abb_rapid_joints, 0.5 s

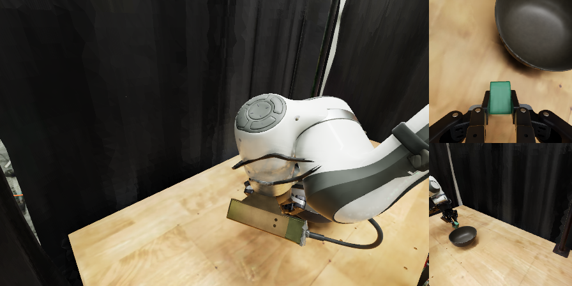R joints 50 29 -20 -122 -26 139 116, 501 197 69, 13 -45 -89, -90 -43 8, 28. Camera 262 568 481, 71 -52 -48, -58 -82 2
MoveAbsJ [50.0,28.6,-20.0,-122.4,-26.5,138.5,115.7], vmax, fine, tool0;
g_MoveTo 28.5;

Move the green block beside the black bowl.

MoveAbsJ [58.2,43.4,-25.8,-108.0,-32.6,127.9,131.5], vmax, fine, tool0;
g_MoveTo 0.0;
